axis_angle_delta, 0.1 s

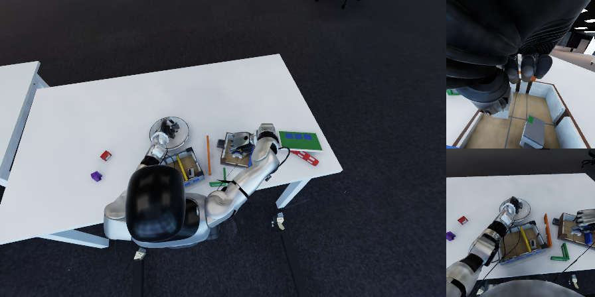R 272 -239 58, 2 0 -100, -27 -96 -1, 21, tips -11 -81 132, -11 -114 131, 0 -81 80, 14 -82 76, 29 -85 72. L 466 24 32, 39 -66 -64, 89 44 9, 32, tips -7 70 135, -10 115 132, 0 80 79, 14 84 74, 31 84 74. Camera -142 -125 831, 50 -6 -87, -14 -99 0

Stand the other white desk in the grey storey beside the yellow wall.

right position: -0.5 0.0 2.8; rotation: -0.31 0.95 -0.01 1.5; gripper: 0.0; middle: 0.0 0.0 0.0
left position: 0.0 0.0 0.0; gripper: 3.7; thumb: 0.0 0.0 0.0; index: 0.0 0.0 0.0; middle: 0.0 0.0 0.0; ring: 0.0 0.0 0.0
